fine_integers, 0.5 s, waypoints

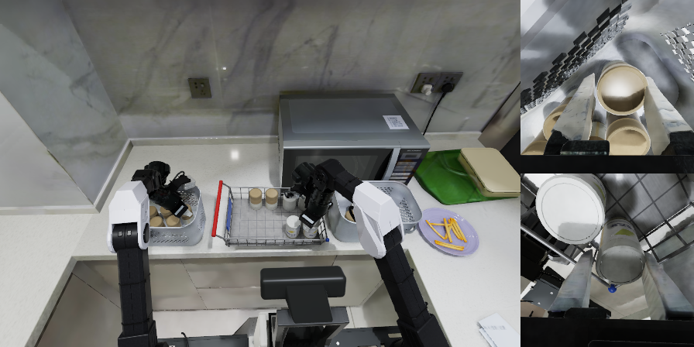R 350 -108 126, 3 4 -100, 69 -72 0, 51. L 454 335 77, 26 -28 -92, -72 -69 1, 47. Camera -94 66 835, 69 -1 -73, -3 -100 -1
34994,-10781,12633,-28923,-11665,-669,5102,45370,33472,7693,27002,-11454,5291,4681

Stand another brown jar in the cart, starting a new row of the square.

34979,-10790,12412,-28930,-11667,-606,6602,44528,32370,12750,27045,-10618,5963,2979
